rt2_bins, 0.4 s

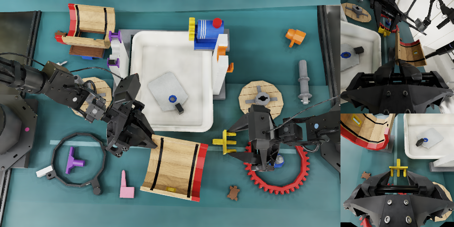R -12 -146 34, 1 71 -71, 100 0 1, 52. L -27 53 78, -39 -82 -43, -85 14 51, 8. Camera -176 0 785, 30 2 -95, 3 -100 -1

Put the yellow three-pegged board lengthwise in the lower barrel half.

0 126 152 188 170 131 127 104 128 128 128 128 128 128 255
